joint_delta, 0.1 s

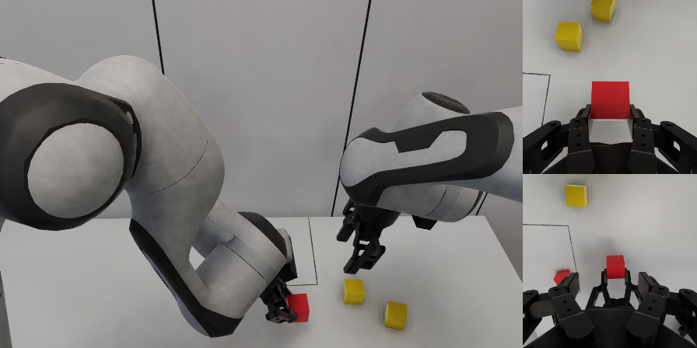R joints 14 -20 2 -156 25 138 43, 373 -152 250, 1 28 -96, -100 0 -1, 66. L joints -16 19 -28 -141 -84 168 83, 356 -50 108, 3 -50 -87, -100 -4 -1, 37. Camera -151 36 882, 76 -4 -65, -4 -100 2

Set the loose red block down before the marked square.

R533555499511563549469501 L525475525479552460490463
